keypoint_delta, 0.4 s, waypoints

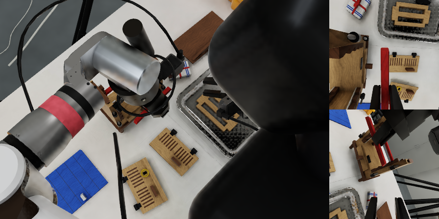R 107 685 308, -89 32 32, -8 -81 59, 22. L -26 691 272, 30 93 20, 75 -10 -65, 10. Camera 884, 0 94 34, 100 0 0

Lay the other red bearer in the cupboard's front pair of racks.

R501501501499496502500503497 L473525508489498528505492515
